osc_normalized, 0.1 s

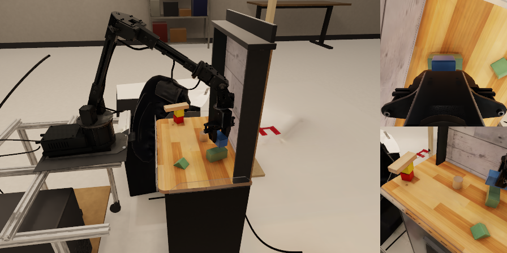R 352 -87 78, 0 0 -100, -96 -29 0, 28. Camera 165 -673 466, 15 85 -50, 99 -17 0

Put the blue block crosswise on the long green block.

[-0.001, 0.000, -0.020, 0.000, 0.000, 0.000, 0.31]
